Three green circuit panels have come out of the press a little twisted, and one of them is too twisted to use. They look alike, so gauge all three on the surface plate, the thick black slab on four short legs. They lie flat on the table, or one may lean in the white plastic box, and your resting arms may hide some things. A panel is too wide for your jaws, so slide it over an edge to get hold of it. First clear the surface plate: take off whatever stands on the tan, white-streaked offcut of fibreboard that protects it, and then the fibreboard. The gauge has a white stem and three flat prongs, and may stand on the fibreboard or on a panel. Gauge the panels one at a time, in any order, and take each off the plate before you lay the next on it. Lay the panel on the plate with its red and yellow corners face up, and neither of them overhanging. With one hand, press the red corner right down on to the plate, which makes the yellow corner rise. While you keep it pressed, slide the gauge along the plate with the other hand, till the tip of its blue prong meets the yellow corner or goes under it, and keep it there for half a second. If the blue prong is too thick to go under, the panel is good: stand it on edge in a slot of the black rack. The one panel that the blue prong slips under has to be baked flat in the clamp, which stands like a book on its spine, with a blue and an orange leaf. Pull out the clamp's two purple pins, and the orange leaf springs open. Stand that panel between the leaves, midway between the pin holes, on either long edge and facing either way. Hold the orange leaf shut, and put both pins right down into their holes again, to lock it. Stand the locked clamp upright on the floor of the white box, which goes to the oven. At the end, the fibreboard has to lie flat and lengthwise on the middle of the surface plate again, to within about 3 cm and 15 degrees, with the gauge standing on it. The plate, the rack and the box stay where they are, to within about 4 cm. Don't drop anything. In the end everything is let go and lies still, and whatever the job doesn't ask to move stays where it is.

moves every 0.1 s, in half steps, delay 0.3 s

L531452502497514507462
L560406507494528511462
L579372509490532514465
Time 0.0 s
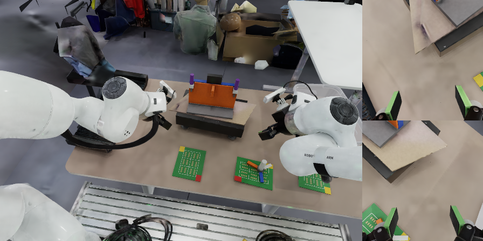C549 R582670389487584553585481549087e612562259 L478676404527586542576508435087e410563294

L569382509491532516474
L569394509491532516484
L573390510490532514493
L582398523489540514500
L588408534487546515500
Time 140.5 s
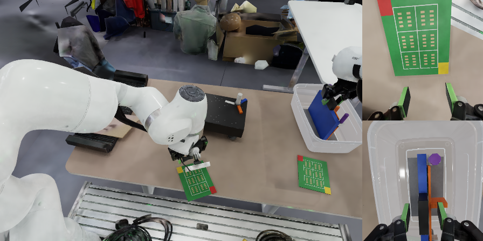C549 R649664417501599517600500496050e618569294 L505686365498600504407500463062e419564304

L496510503
L500506502
hold
L498498500
R493446495 L521502492520482498478
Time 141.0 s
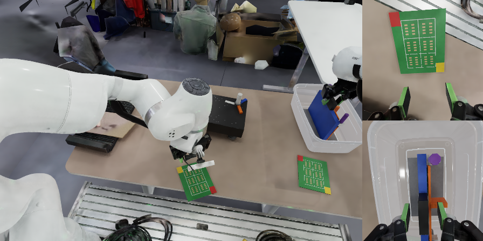C549 R649664417501599517600500496050e618569294 L506678362497600504407499463062e415563301

R486390489 L541506482540464498478
R446390453498496500500 L553512467551460498482
R414440423498492498500 L542512476544462498491
R437500449 L527506495530474496500
R442492450502496498500 L520508478529474490500
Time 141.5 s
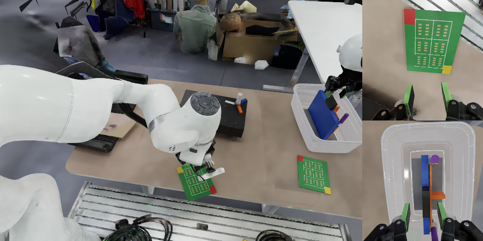C549 R647650415500598518600501497050e618567289 L511679359497598521414508449045e416563299

R431480436500494500500 L514506465537466483500
R391472407500492500500 L495508434540472466500
R392470405500494498500 L472510420536480452500
R404478414500494498500 L446508421530488445500
R403480419500494498500 L444506419530488445500
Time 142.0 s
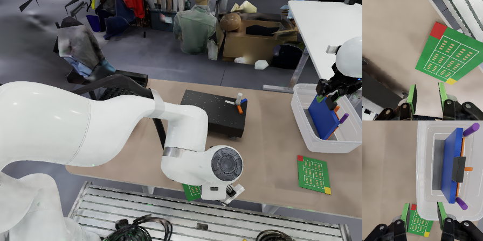C549 R625643399499598518600501503050e617563270 L518681351496586550435536433040e419564296

R444486450 L453506413530488443500
R489496484 L451506414530488443500
R514504510 L467504447520492466500
R503504506 L486500482508498488500
R496496499 L505500507
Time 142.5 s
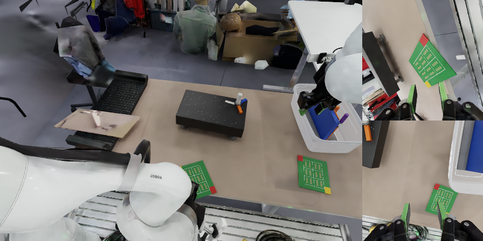C549 R604637380499598518600500508050e618563249 L507682330524565572470576442040e401565282

L505502505
L499504496
hold
hold
hold
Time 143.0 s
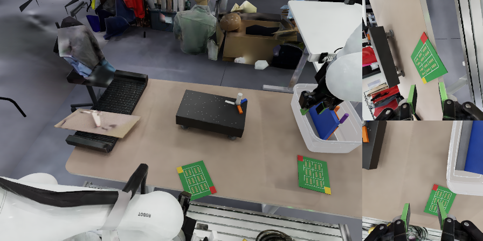C549 R605638381499598518600500508050e617563250 L504682326529558576479581446040e398566278

hold
L506532511
L510562520
L514576530
L520560529
L517534527
L513526524
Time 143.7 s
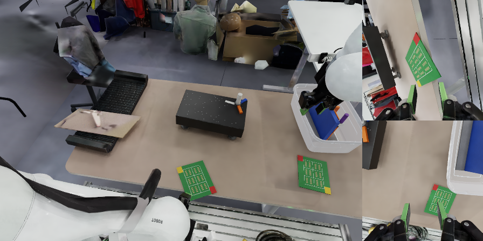C549 R604638381499598517600500508050e617563250 L504691328529558576479581446040e407565281

L512518528
L512520528
L507514517
L505504505
L502496500502500500460
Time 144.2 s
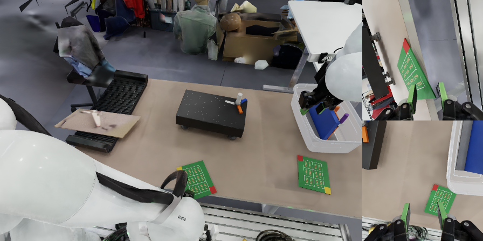C549 R604638381499598517600499508050e617563250 L508699335529558576479582446040e423564290

L498498500502500500460
L496500501500500500463
L498500498498500500472
L500502498498500500477
L498504498498500502478
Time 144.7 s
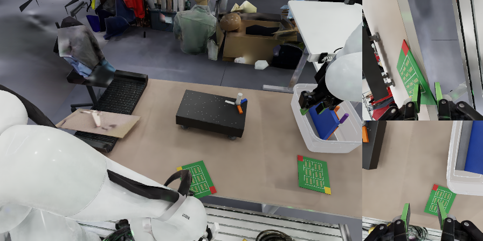C549 R604638381499598517600499508050e617563250 L509700337529557577480582447025e426564292

L498504498498500500478
L498504498
L498504498
L498504498
L498504498
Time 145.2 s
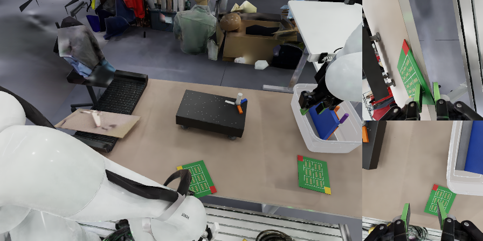C549 R604638381499598517600499508050e617563250 L509700337530557577479582447022e423564291

L498464502
L501424506
L502392510
L497400507500500500483
L497414507498498502490
L499410506498498502494
L499444504
L498478502
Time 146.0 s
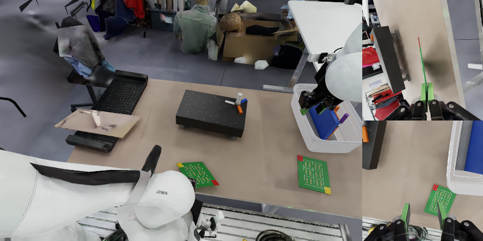C549 R604638381499598517600499508050e617563250 L510679339530557576480582446005e404565279

L496508501
hold
L501492504
L499494504
L500496502
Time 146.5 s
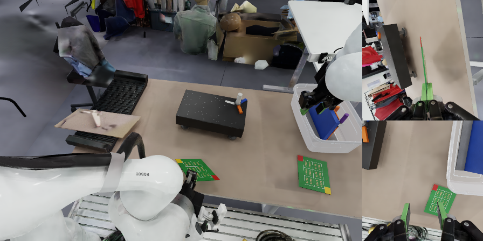C549 R604638381499598517600499508050e617563250 L510671339529559576479581445003e395567276

hold
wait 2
L525474546510488498497
L548450591520476496497
L571446615522472496497
L572458608518474497497
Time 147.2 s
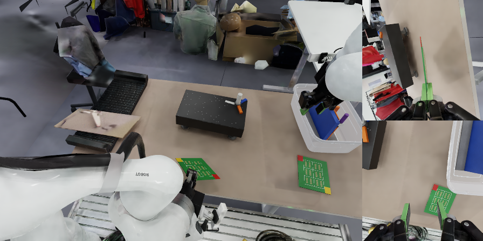C549 R604638381499598517600499508050e617563250 L510669341528557578481582447003e397567277

L565460608518478497497
L568466609516482497497
L569484615512484498497
L569490617510486500497
L551510594506490501497
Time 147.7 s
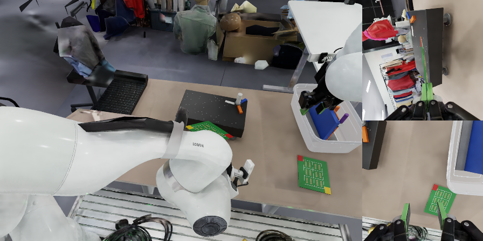C549 R604638381499598517600499508050e617563250 L525656369511541591495591459003e420564290

L530528574504496499497
L511540547502500500514
L505542536502500500512
L503544514500500500511
L502542500
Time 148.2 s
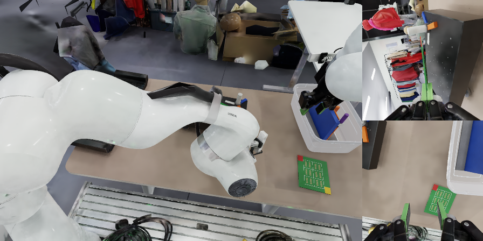C549 R604638381499598517600499508050e617563250 L537658394503535594499594465004e438569311

L500536492500500500508
L499534494500500500508
L500534498500500502506
L500534498
L502532498
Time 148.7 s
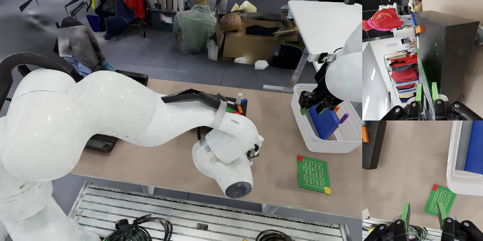C549 R604638381499598517600499508050e617563250 L537668396503534594500594466021e443572316

L502532498
L500520500
L502508500
hold
hold
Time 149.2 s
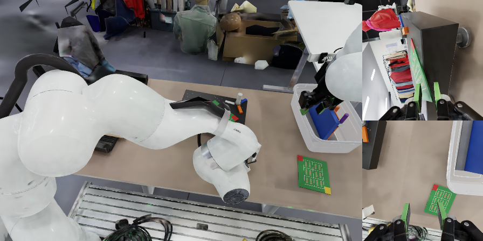C549 R604638381499598517600499508050e617563250 L537675395503534594499594466024e446574319

L498504500
L498504500
hold
hold
hold
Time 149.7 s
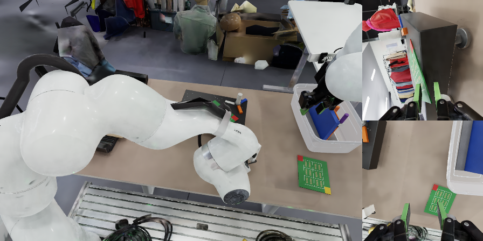C549 R604638381499598517600499508050e617563250 L537676395503534594499594466024e447575319

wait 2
R497504494506476491460 L499496464500500500512
R494508489511454482460 L499492429500500500512
R488512482516448479460 L498444427498498498509
R492512481516450479463 L495404454495496495500
R493512483514450479472 L508406521470490483514
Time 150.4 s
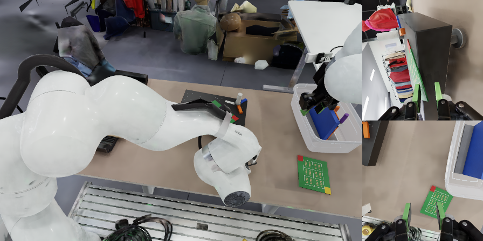C549 R604638380502598520598494520041e618563249 L538676391503535594499594465031e446574318

R493512483514448479482 L521440557452486473514
R491510485514448479491 L531464588443484468511
R493512483516448479500 L532468579445482468500
R493512483514448479500 L534470563445484468500
R493512483514448479500 L536466569445484470500
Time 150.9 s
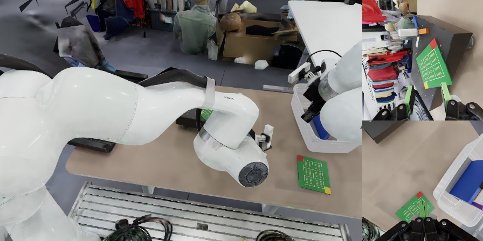C549 R601641376508593535573471561000e622566238 L540658391502555583517582445049e437568310

R493510485514450479500 L533466575445484468500
R491512485517450481500 L534468571445484468500
R491512483515448481500 L537468568445484468500
R493512483514448479500 L536472571445484468500
R496506489508470488500 L537520554463492479500
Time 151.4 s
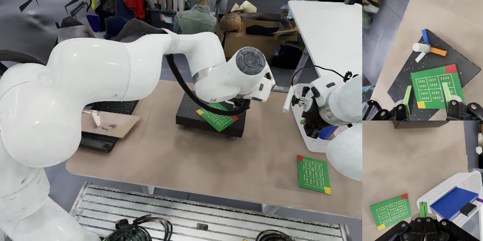C549 R599643373506586550529450582000e628570228 L548649410513587548548537420050e438572322

R499504496504492497500 L531566537482498491500
L523554506
L507506505
L491480504
L494494499
